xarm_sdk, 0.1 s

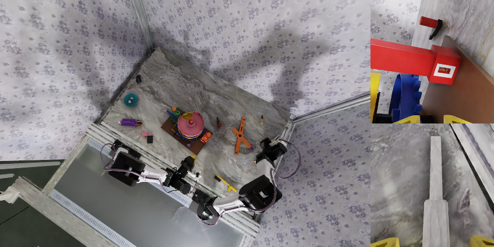R 519 -486 13, 70 -26 -66, -34 -94 1, 42. L 190 -94 78, 96 -17 -22, -26 -27 -93, 13. Camera 168 -44 942, 20 11 -97, 50 -87 0
right.set_servo_cartesian([519.1, -486.1, 13.3, 179.2, -48.5, -19.5])
right.set_gripper_position(381)
left.set_servo_cartesian([190.4, -93.5, 77.6, -103.1, -17.5, -96.3])
left.set_gripper_position(116)

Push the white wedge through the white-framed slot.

right.set_servo_cartesian([525.0, -488.2, 14.9, 179.5, -49.3, -20.7])
right.set_gripper_position(378)
left.set_gripper_position(111)
